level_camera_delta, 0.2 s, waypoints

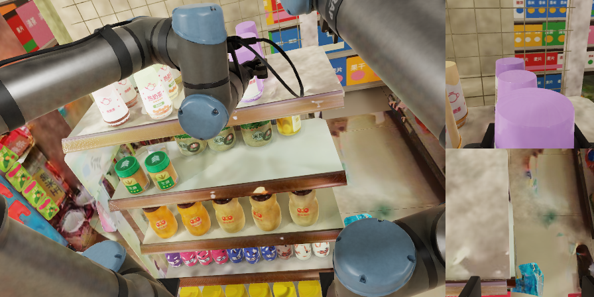R 216 294 648, 5 88 47, 100 -2 -8, 88. L -27 317 697, 24 17 96, 97 0 -25, 62. Camera 1231, -15 62 77, 97 24 0

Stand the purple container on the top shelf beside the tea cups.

L503504509500500500459
